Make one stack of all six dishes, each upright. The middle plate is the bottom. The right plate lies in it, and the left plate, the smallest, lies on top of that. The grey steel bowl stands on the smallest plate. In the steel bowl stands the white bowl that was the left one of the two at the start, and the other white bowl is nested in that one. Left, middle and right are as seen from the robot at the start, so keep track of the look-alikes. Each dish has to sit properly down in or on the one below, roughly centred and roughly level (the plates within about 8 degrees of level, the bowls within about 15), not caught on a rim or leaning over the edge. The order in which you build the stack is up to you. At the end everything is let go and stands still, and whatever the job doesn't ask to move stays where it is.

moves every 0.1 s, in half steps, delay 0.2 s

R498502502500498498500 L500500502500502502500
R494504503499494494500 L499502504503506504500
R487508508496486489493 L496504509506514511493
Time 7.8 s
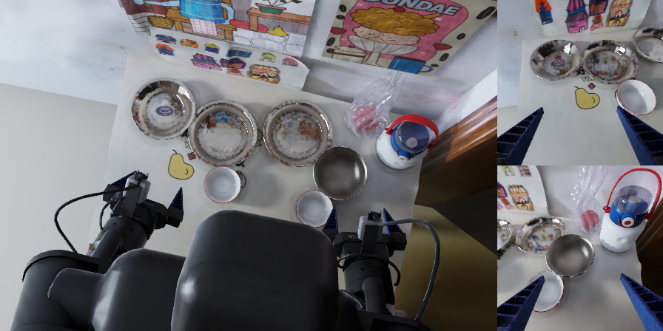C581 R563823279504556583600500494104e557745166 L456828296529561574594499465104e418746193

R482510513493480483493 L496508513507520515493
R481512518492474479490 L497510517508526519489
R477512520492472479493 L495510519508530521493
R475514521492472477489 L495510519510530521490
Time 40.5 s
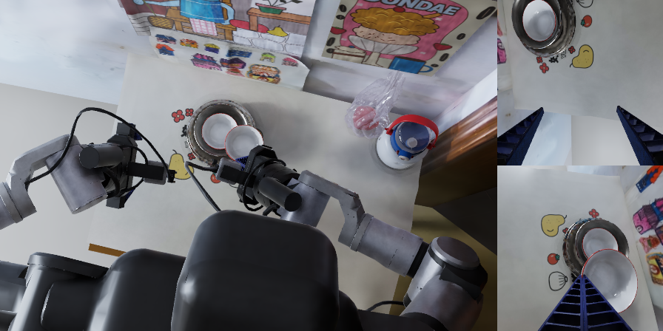C581 R497831306451577541532472590003e580752243 L446819303524595519484524404103e382728253

R457524544
R460542536502496500498
R479532518
R494528509
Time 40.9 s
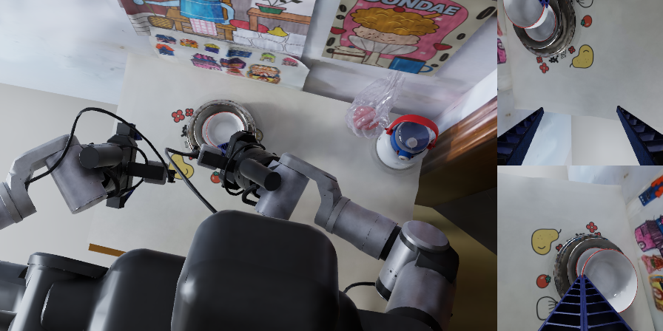C581 R487835315449576540530472591003e570753249 L446819303524595519484524404103e382728253

R495536505
R494526501
R500512502
R496504501500498500514
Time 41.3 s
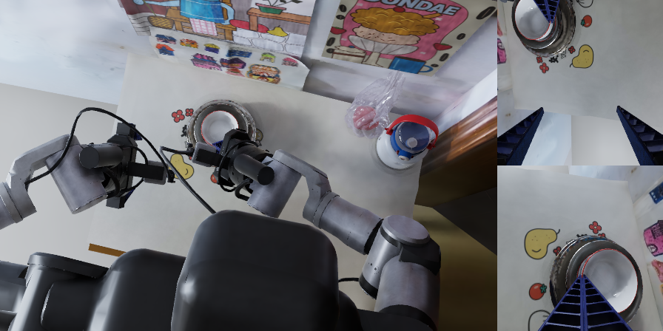C581 R485841317449576540529471591003e563754251 L446819303524595519484524404103e382728253

R496502499500498500510
R496500501500498500505
hold
R497488496
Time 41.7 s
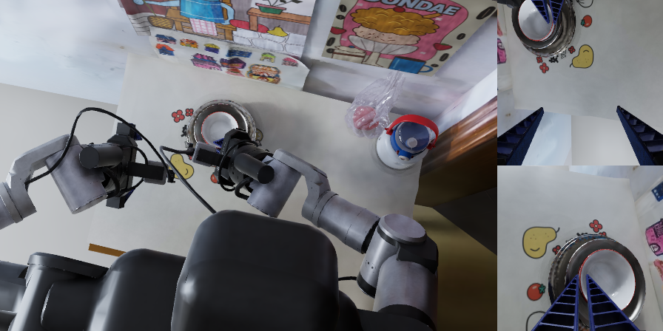C581 R485843317449576540529472591012e563753252 L446819303524595519484524404103e382728253

R497476492
R506460491500500500509
R514450487500500500509
R530462486502500502527
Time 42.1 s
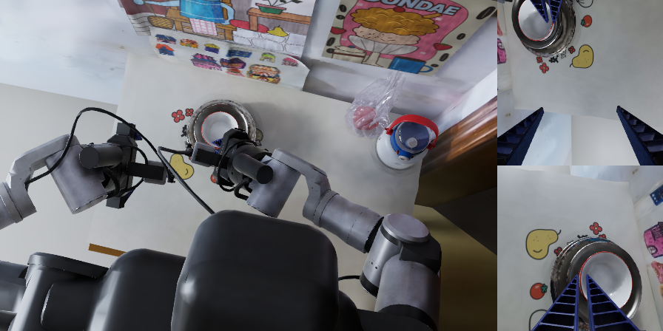C581 R485838316449577539528472592015e566753251 L446819303524595519484524404103e382728253

R544478484500500502522
R556488484500500500534e557482489
R554484486500500500524
R556478484500498500530
